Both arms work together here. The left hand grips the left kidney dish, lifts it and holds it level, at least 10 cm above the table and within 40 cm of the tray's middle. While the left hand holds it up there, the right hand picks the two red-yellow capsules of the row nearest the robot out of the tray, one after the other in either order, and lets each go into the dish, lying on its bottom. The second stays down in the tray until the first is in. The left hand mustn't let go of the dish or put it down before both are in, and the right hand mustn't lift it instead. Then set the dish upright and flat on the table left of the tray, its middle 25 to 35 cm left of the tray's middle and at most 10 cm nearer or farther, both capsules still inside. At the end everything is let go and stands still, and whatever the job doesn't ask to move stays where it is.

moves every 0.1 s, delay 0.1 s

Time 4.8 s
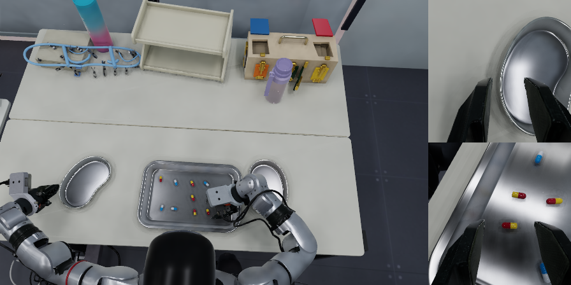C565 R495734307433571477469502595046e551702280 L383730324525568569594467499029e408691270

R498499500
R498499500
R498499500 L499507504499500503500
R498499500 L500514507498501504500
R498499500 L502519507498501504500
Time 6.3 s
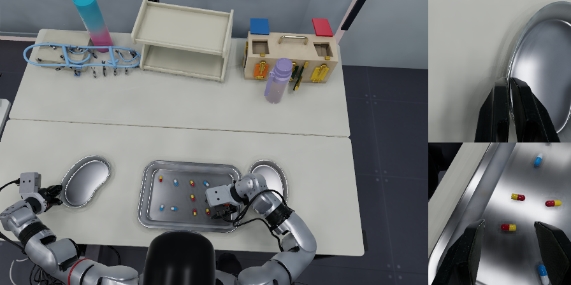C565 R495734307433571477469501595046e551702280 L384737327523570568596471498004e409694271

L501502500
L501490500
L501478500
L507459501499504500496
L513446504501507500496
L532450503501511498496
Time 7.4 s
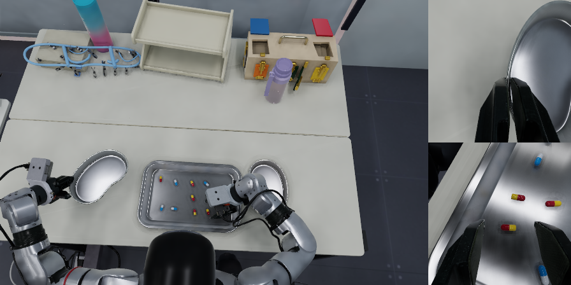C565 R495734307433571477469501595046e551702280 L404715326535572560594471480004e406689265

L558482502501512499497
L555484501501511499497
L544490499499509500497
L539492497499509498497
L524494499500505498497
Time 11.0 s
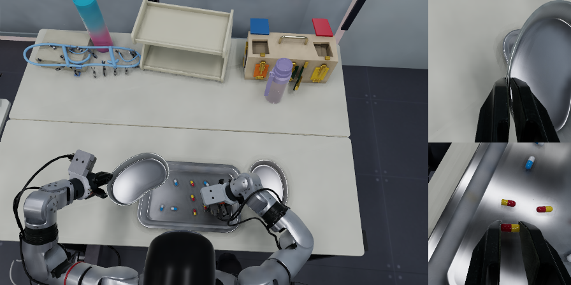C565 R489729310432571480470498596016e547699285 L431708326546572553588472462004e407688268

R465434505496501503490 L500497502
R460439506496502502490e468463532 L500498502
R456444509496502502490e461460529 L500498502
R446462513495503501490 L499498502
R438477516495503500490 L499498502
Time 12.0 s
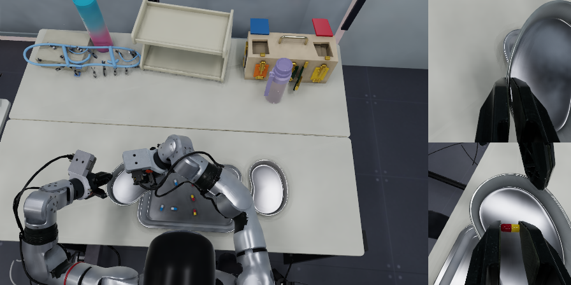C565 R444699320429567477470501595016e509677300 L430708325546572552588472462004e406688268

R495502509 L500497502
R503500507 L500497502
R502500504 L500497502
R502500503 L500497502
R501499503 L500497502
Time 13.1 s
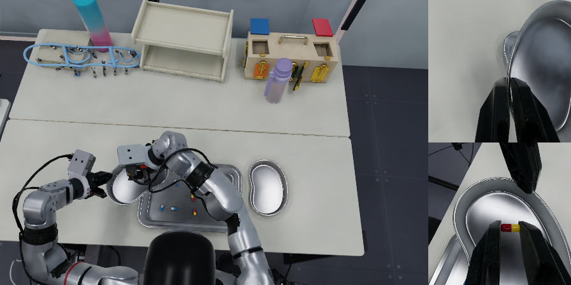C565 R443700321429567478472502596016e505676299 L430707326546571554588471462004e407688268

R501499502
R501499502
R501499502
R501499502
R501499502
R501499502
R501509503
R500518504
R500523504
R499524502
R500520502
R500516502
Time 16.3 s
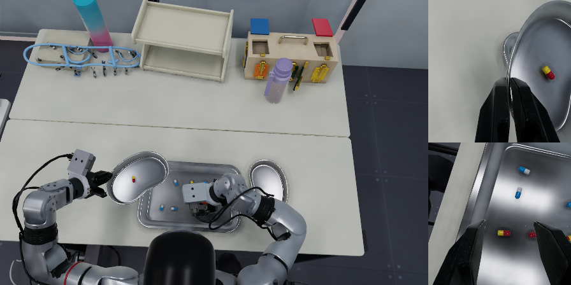C565 R483730307438578488484503599045e545697289 L430707326546571553588471462004e407688268

R503518499502502498500
R501508501
hold
hold
hold
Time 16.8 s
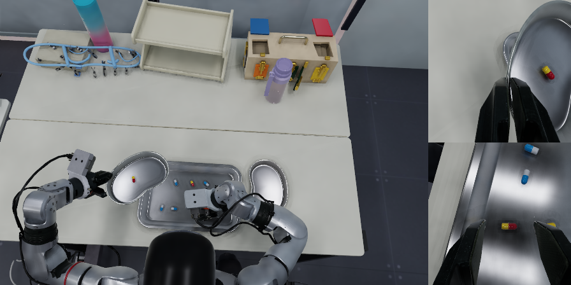C565 R484735306440579490486502599045e546700287 L430707326546571553588471462004e407688268

R500508501501500501489
R499515501501500500489
R499519501501500500493
R499518502
R500514501
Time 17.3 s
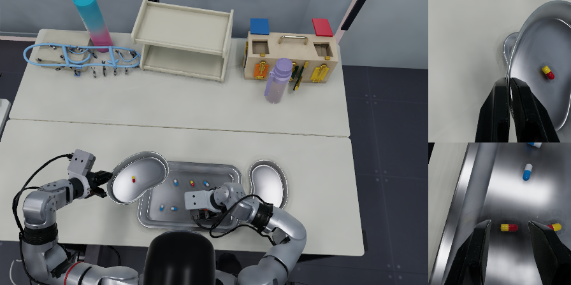C565 R484740307440579491486501599035e545702286 L430707326546571553588471462004e407688268

R500511501
R500506500
R500503500
R500501500501500500465
R500501500500501500465
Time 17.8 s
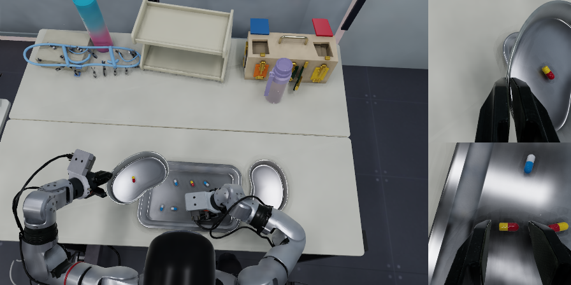C565 R484742307440579491486500599028e545703285 L430707326546571553588471462004e407688268

R500501500500501500478
R500501499500501500484
R500501499500500500484
R500501499500500500484
R500489501
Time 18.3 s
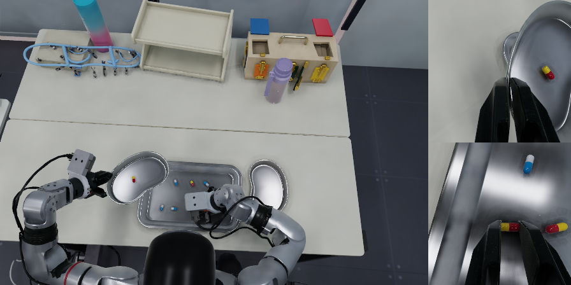C565 R484742307440579492486499599016e545702286 L430707326546571553588471462004e407688268

R499477503499499501490
R493457506498497504490
R488444507496495507490
R484436507496495508490
R482434506495495508490
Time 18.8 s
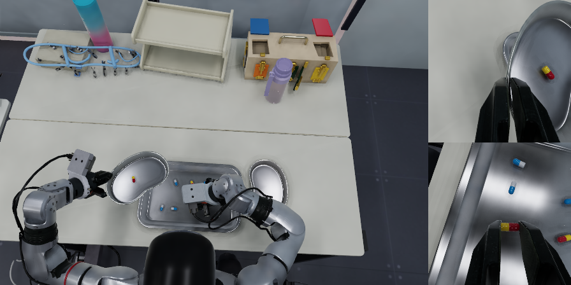C565 R481728310437577489481499598016e543696290 L430707326546571553588471462004e407688268

R477436510495496508490
R472440513495496507490
R461455521496497506490
R453468528496498505490
R452485531497500503490
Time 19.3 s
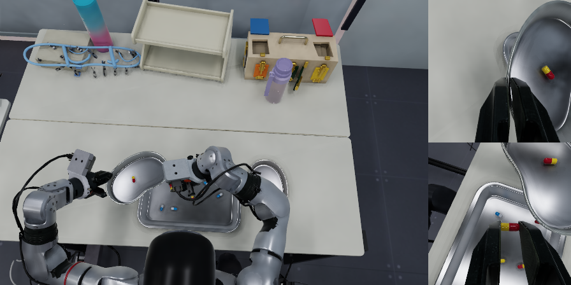C565 R465701317431569479471500596016e528683299 L430707326546571553588471462004e407688268

R458496534498502502490
R469501529
R477502524
R490501516
R498501509
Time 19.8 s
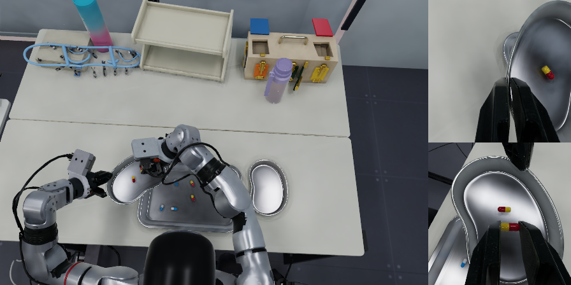C565 R449701327429567478472501596016e509676300 L430707326546571553588471462004e407688268

R503499505
R500498501
R500498500
R500498500
R500497500
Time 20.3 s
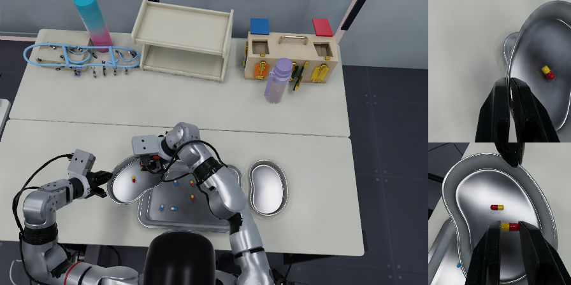C565 R450701328429567479473501596016e506675300 L430707326546571553588471462004e407688268

R500497501
R500498501
R500497500
R499497499
R500497499
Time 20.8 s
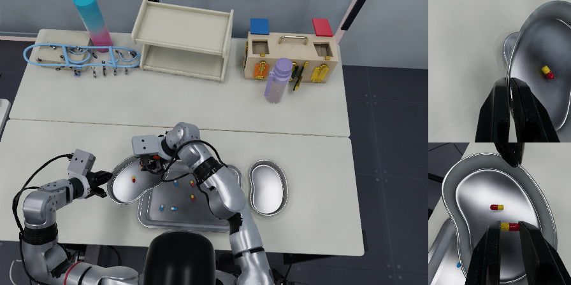C565 R450701328429567479473502596016e506675300 L430707326546571553588471462004e407688268

R500497500
R500497500
R501498501
R501498501
R500507501
R500516502
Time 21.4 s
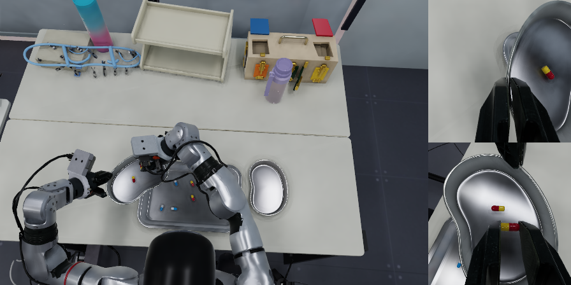C565 R450701328429567479473502596016e506676300 L430707326546571553588471462004e407688268

R499522501
R498521500
R498517500
R499513501
R500508501501499500514
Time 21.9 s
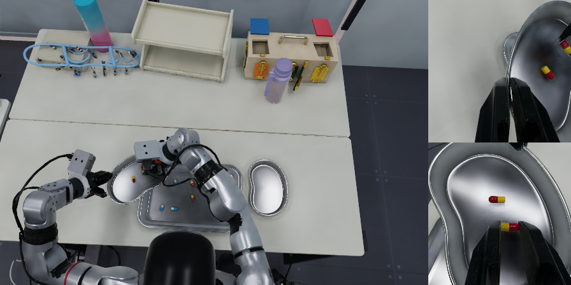C565 R450710328429567478473502596016e507680300 L430707326546571553588471462004e407688268

R501503501501499500512
R500501500501499500509
hold
hold
hold
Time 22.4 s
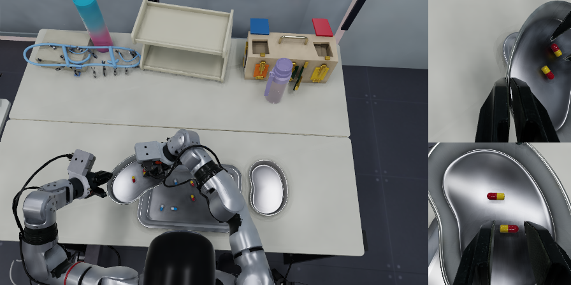C565 R450711328429567478472501596027e506679299 L430707326546571553588471462004e407688268

R503487502
R505473504
R514468511
R522471516500502501500
R518484512
R509493505e495491497
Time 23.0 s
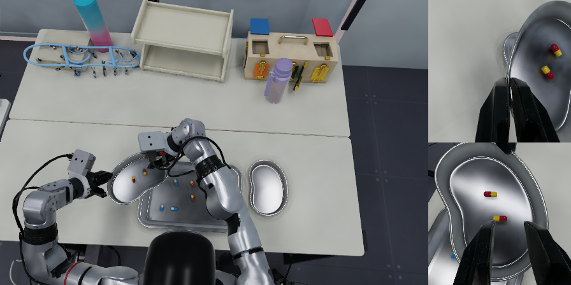C565 R455701332429567480473500596027e505673299 L430707326546571553588471462004e407688268

R503496502e493493497
R502497502e492494496
R501497502e493496497
R502498502e494497498
R502497502
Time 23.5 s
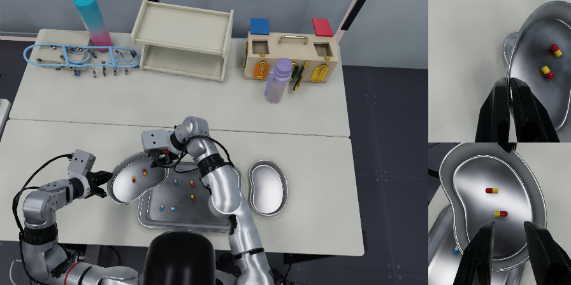C565 R456701332429567479472500596027e505672299 L430707326546571553588471462004e407688268

R502497502e496499498
R501497502e494498498
R501497502e493499497
R501497503e493499497
R501496503e493500497
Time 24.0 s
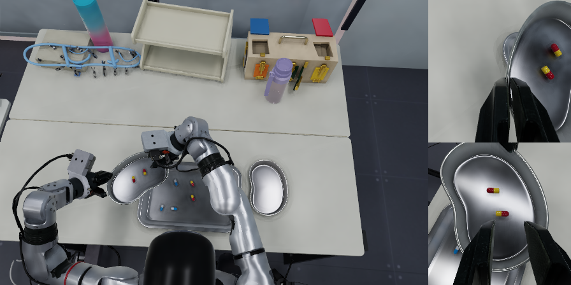C565 R456701331429567478471501596027e505671299 L430707326546571553588471462004e407688268

R502496504e494500498
R501496503e494500498
R501496503e494500498
R501496504e494500498
R501496504e495500498
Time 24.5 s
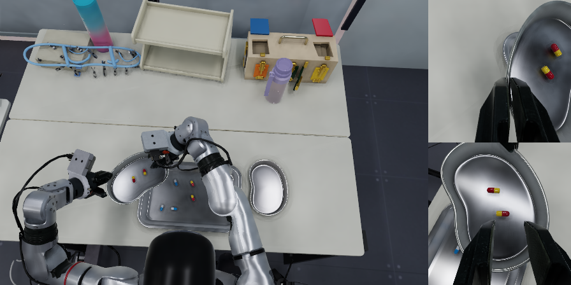C565 R456701331429567478471501596027e505671299 L430707326546571553588471462004e407688268

R501496504
R501495504
R501495503
R501495504
R501495504
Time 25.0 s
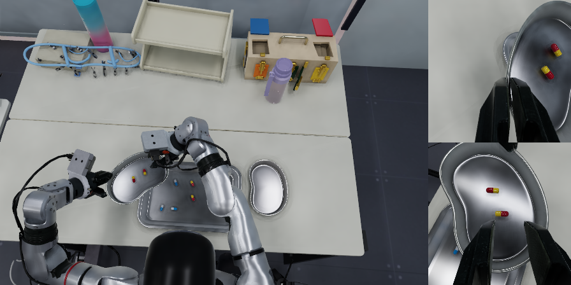C565 R456701331429567478471501596027e504672299 L430707326546571553588471462004e407688268

R502495504
R502496503
R502496503
R502496504e497499499
R501495504e495500498
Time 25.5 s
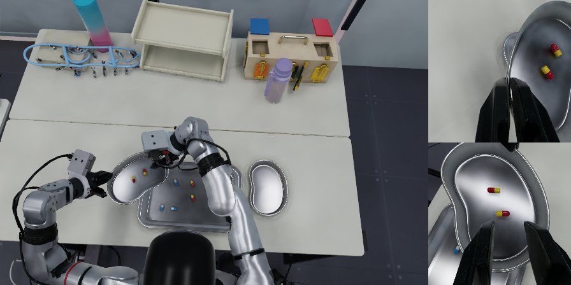C565 R456701331429567478471501596027e505671299 L430707326546571553588471462004e407688268

R501495504e494501498
R501495504
R501495504e495500498
R501495504e495501498
R501495504
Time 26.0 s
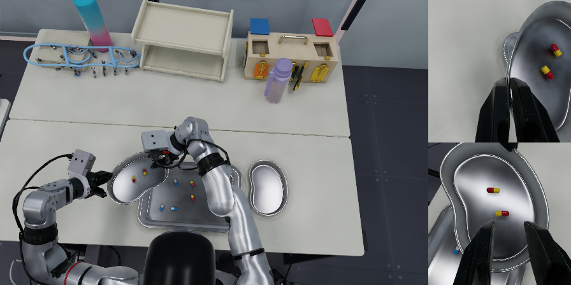C565 R456702332429567478471501596027e505671299 L430707326546571553588471462004e406688268

R501495504
R501495504
R511496503501503501513 L489504499500499500497
R520498501501504500513 L477508497500498500497
R534502494499504500508 L460514496500495501497
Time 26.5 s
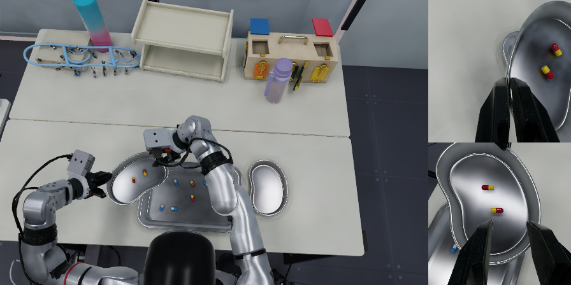C565 R459700334428567482475499597035e509669299 L429708325547571553588470463004e406688267

R535507486498503500500 L451515497502494500497
R544505488498505500500 L445515497503493501497
R543505487499505500500 L443514498504493501497
R544504488499505500500 L448518497503494502497
R545504489500505500500 L452525495500494502497
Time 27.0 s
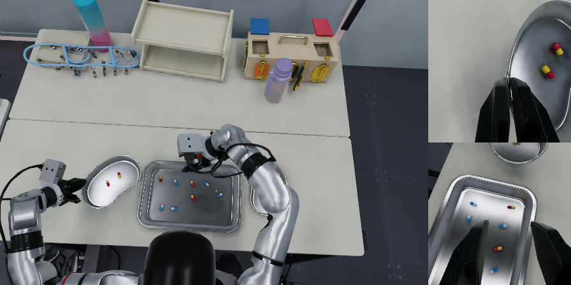C565 R478702331427567488485501599039e533662297 L408716324542570558591470471004e404685260

R542504491500504500500 L462531494499495502497
R539504492500504500500e532506483 L470535494499495501497
R530504493e524508486 L480536494498497501497
R523501495501502501500 L485532495
R509497497 L490528496
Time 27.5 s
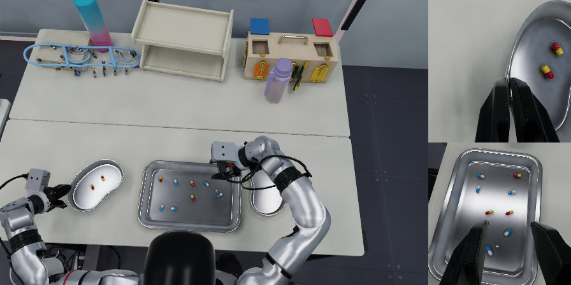C565 R497704327427568494494502600039e547663289 L395729324537569562593470478004e405690263

R503497499 L493525495
R498497499 L495519496
R498497500 L497515496
R498497500 L498509497
R498497500 L498507496
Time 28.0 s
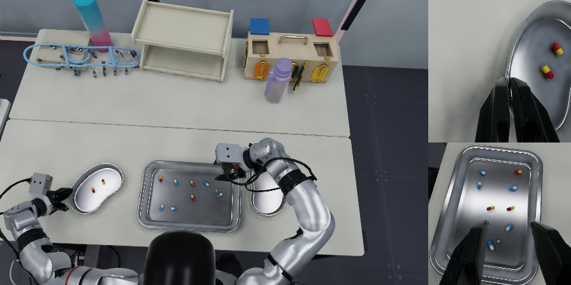C565 R499704326427568495494502600039e549663288 L393737324537569562593470477004e407693266

R498497500 L498505496498500501519
R498497500 L498505496498500501519
R498497500 L499503497498500501514
R498498500 L500503498
L500502498
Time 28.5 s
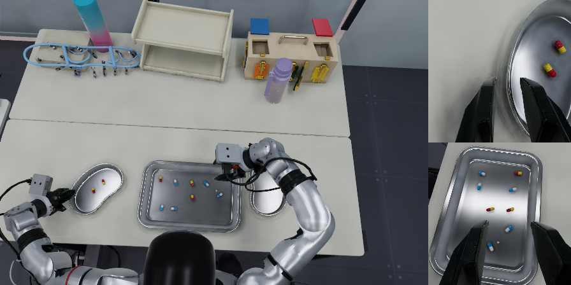C565 R498704326426567495494501600039e549663288 L393737323537570562593471477021e407694266

L499502498
L499502498
L496493498
L493485498
L488476491499499500519
L483473485498499500519
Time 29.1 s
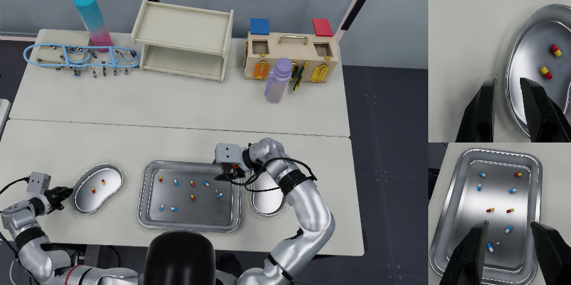C565 R498704326426567495493501600039e549663288 L391733323537570561593471477029e407692266

L483477480499499500511
L484483479
L490492484
L495494494
L498498497
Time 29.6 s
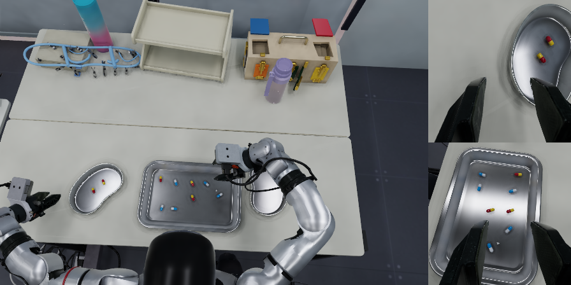C565 R498704326426567495493501600039e549663288 L386727317536570561593471478040e405687265

L498498498
L498498498
L498499498
L498499498
L498499498
L498499498
L499499498
L499499498
L499499498
L498498499
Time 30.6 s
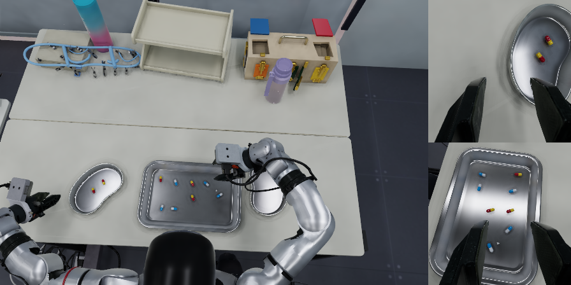C565 R498704326426567495493501600039e549663288 L386727317537570561593471477040e405687265

L498499498
L498499498
L498499498
L498498499
L498498499
L497498499
L498498499
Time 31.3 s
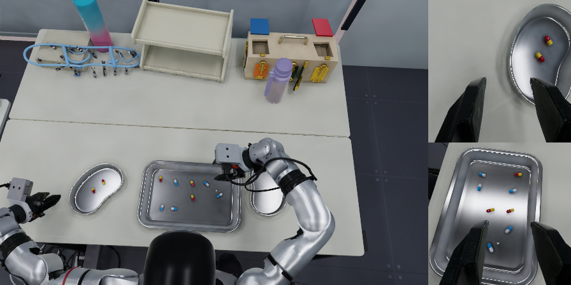C565 R498704326426567495493501600039e549663288 L386727317537570561593471477040e405687264

L498499498
L498501496
L498499498
L498499498
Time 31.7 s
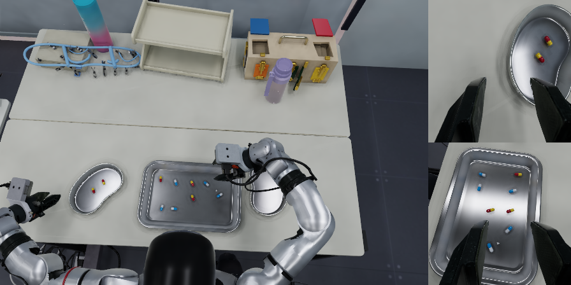C565 R498704326426567495493501600039e549663288 L386727317537570561593471477040e405687265

done
